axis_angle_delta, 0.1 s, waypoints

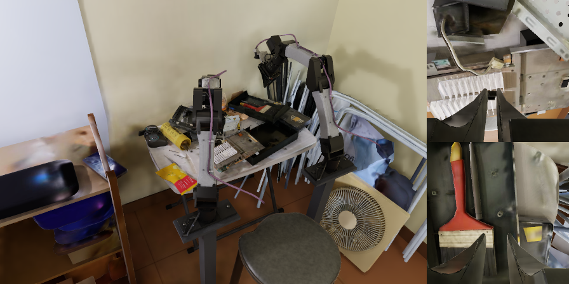R 512 -295 152, 51 15 -85, 26 -96 -1, 21. L 316 76 107, 12 -18 -98, 4 -98 19, 9. Camera -639 590 930, 69 -35 -63, -45 -89 0

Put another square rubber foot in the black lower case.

right position: 0.0 0.0 0.0; rotation: 0.07 -0.99 0.09 0.2
left position: 0.1 -2.6 1.4; rotation: -0.31 -0.86 -0.40 3.9; gripper: 0.0
